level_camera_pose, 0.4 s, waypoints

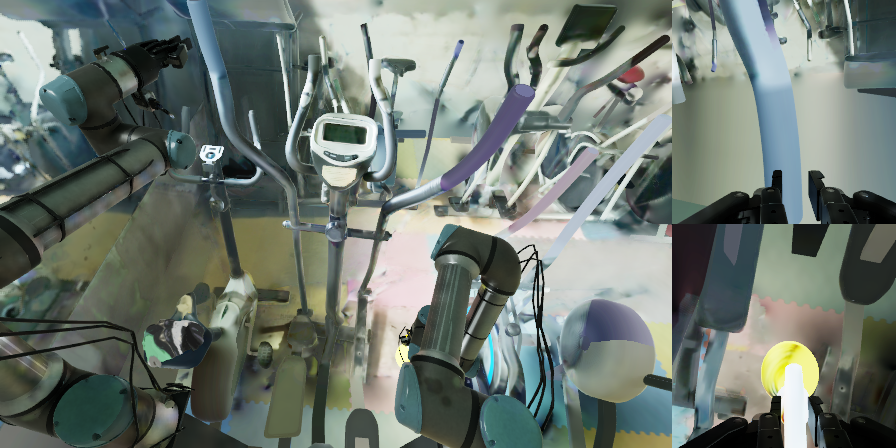R 346 1350 467, 1 100 2, -99 1 -12, 25. L -362 312 814, 41 0 91, -91 -1 41, 25. Camera 1912, 1 77 64, 100 -2 0
R586838367501600502401501488025 L410578453541500591409499541025

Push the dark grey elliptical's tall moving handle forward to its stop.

R616854348503600502400503500000
